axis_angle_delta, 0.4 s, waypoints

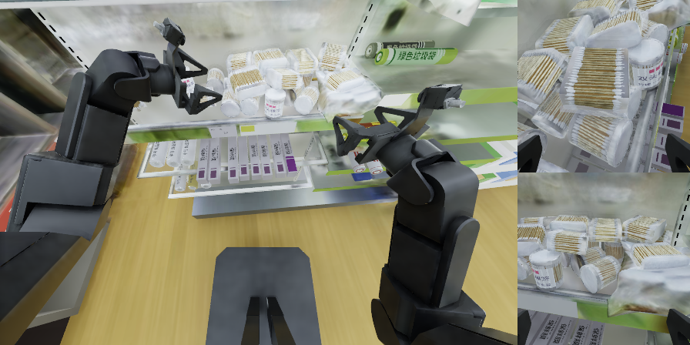R 478 -183 123, 95 29 -8, 29 -96 0, 99. L 606 148 118, 52 -76 -39, -85 -47 -23, 90. Base. Camera 218 24 343, 50 0 -87, 0 -100 0

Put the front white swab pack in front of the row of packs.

right rotation: 0.39 0.79 -0.47 0.7
left position: 2.6 -0.9 -0.4; rotation: 0.37 0.33 -0.87 5.3; gripper: 9.0
